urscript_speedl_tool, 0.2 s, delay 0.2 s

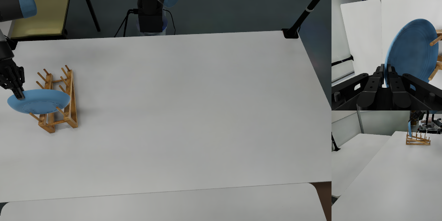R -467 589 335, 27 71 -65, -4 69 72, 5. Camera 864, 1 91 42, 100 -1 0

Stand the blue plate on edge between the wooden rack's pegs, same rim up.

speedl(in_tool([0.001, 0.004, 0.001, 0.00, 0.00, 0.00]), a=5)
rq_move(255)
